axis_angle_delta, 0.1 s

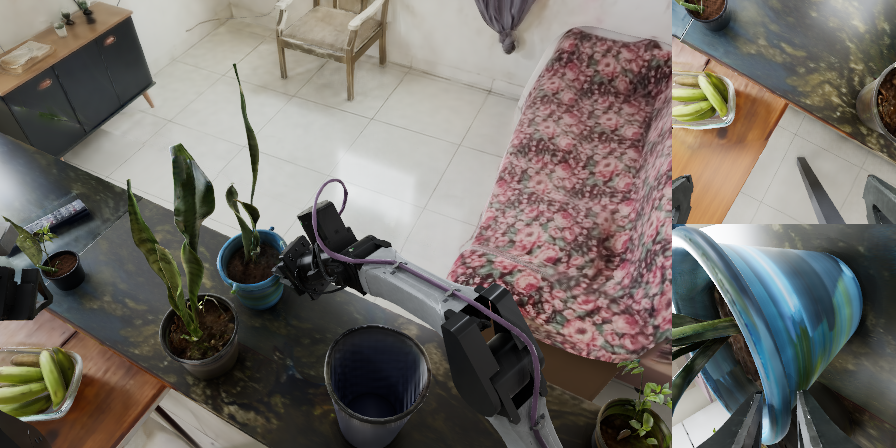R 447 128 125, 32 67 -66, -39 -54 -74, 17. L 277 479 296, 46 -3 -89, 1 -100 4, 90. Camera -111 -2 894, 66 3 -75, 2 -100 -2

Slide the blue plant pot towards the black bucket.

right position: 0.2 -0.3 0.6; rotation: 0.73 -0.02 -0.68 0.7; gripper: 1.1
left position: 0.0 0.0 0.0
